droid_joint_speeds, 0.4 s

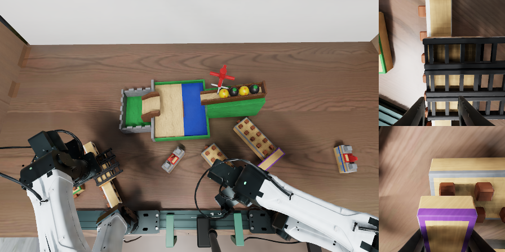R joints 58 74 41 -62 12 -71, 119 -131 76, 13 -20 -97, 79 62 -2, 31. L joints 34 63 45 -62 0 4, 158 362 132, 14 10 -99, 52 -86 -1, 29. Camera 60 37 806, 34 2 -94, 0 -100 -2

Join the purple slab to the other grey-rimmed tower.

[0.01, 0.01, 0.00, 0.00, 0.01, 0.01, 0.80, 0.00, 0.00, 0.00, 0.00, 0.00, 0.00, 0.69]
